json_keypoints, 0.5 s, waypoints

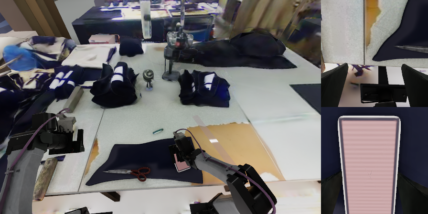R 288 -179 33, 56 14 -81, 21 -98 -2, 84. L 269 354 251, 47 1 -88, 0 -100 -1, 84. Camera -48 -41 853, 68 -5 -73, -8 -100 -1
{"right": {"points": [220.0, -195.2, 130.3, 276.8, -128.2, 33.4, 298.6, -229.8, 31.6]}, "left": {"points": [212.5, 353.2, 357.0, 268.7, 302.5, 250.4, 268.7, 406.1, 251.5]}}

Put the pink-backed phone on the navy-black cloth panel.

{"right": {"points": [225.7, -194.3, 128.7, 289.0, -141.4, 32.7, 303.6, -220.4, 32.4]}, "left": {"points": [212.5, 353.0, 356.9, 268.8, 301.7, 250.4, 268.9, 406.4, 251.5]}}
